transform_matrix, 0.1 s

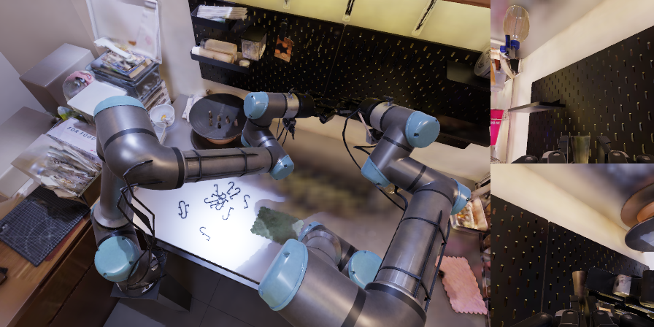R 483 -306 423, 82 32 -48, -36 93 0, 10. L 487 -288 396, 35 -89 -29, 93 36 0, 31. Camera -192 -24 1038, 56 3 -83, 6 -100 0
right matrix: -0.451 -0.364 0.815 0.483 -0.174 0.932 0.319 -0.306 -0.876 0.002 -0.483 0.423; gripper: 0.010
left matrix: -0.104 0.933 0.346 0.487 0.275 0.361 -0.891 -0.288 -0.956 0.003 -0.294 0.396; gripper: 0.031

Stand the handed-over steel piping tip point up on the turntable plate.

right matrix: -0.451 -0.363 0.815 0.483 -0.175 0.932 0.319 -0.306 -0.875 0.001 -0.484 0.423; gripper: 0.000
left matrix: -0.104 0.934 0.342 0.488 0.276 0.358 -0.892 -0.294 -0.956 0.002 -0.295 0.395; gripper: 0.030
